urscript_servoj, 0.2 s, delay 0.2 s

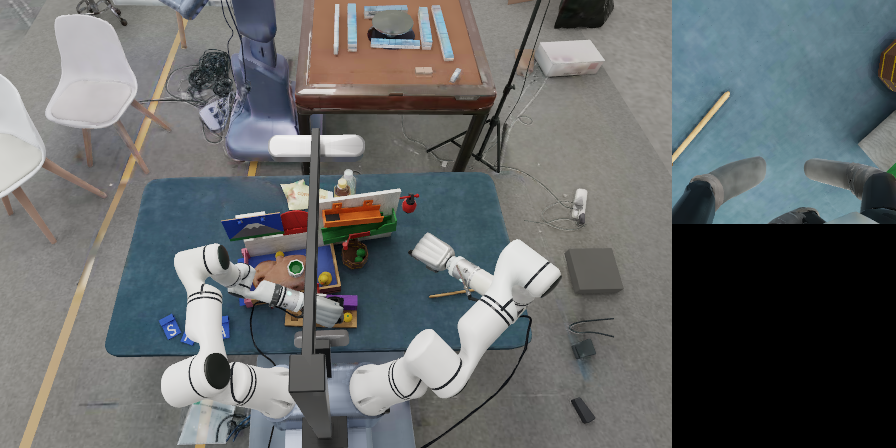R joints 51 -49 -28 -96 -94 74 -13, 366 -306 204, 16 4 -99, 64 76 13, 26, tips 2 97 122, -13 120 150, -15 79 83, -30 81 74, -49 81 77. L joints -82 -91 20 -77 116 59 46, 276 -22 95, 36 -17 -91, -55 -83 -6, 41, tips 6 89 127, 26 126 147, 27 71 84, 38 80 72, 51 86 60. Camera -151 -24 1290, 52 -2 -85, -4 -100 0
servoj([0.8968, -0.8603, -0.4917, -1.6791, -1.6394, 1.2919, -0.2334]) # right
rq_move(192) # right
set_thumb([0.002, 0.097, 0.122]) # right
set_index([-0.013, 0.120, 0.150]) # right
set_middle([-0.015, 0.079, 0.083]) # right
set_ring([-0.030, 0.081, 0.074]) # right
set_little([-0.049, 0.081, 0.077]) # right
servoj([-1.4274, -1.5872, 0.3456, -1.3504, 2.0267, 1.0365, 0.7991]) # left
rq_move(152) # left
set_thumb([0.006, 0.089, 0.127]) # left
set_index([0.026, 0.126, 0.147]) # left
set_middle([0.027, 0.071, 0.084]) # left
set_ring([0.038, 0.080, 0.072]) # left
set_little([0.051, 0.086, 0.060]) # left

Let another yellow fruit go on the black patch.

rq_move(191) # right
servoj([-1.4250, -1.6647, 0.3907, -1.2030, 2.1000, 1.1373, 0.6862]) # left
set_thumb([0.005, 0.090, 0.126]) # left
